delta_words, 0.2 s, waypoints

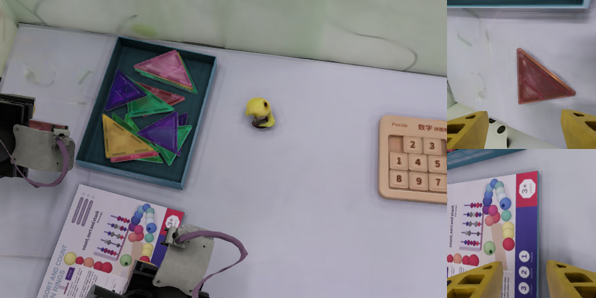R -82 758 108, -16 82 55, 92 32 -22, 33. L -289 758 314, 10 86 50, -15 51 -85, 56. Camera 817, 0 94 35, 100 0 0

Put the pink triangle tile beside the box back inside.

R tipaway 0 open 1 L right 1 down 16 near 5 tipnear 16 tipleft 2 open 16
